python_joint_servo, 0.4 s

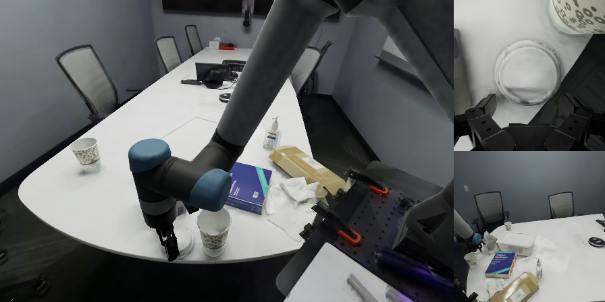R joints -157 -40 109 -159 -90 -233, 473 344 27, 0 0 -100, -97 25 0, 85. Camera 143 480 548, 57 -60 -56, -70 -71 4
arm.servo_j([-2.744, -0.695, 1.898, -2.774, -1.568, -4.066])
arm.gripper.move(0.085)

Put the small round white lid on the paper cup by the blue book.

arm.servo_j([-2.736, -0.675, 1.884, -2.779, -1.568, -4.096])
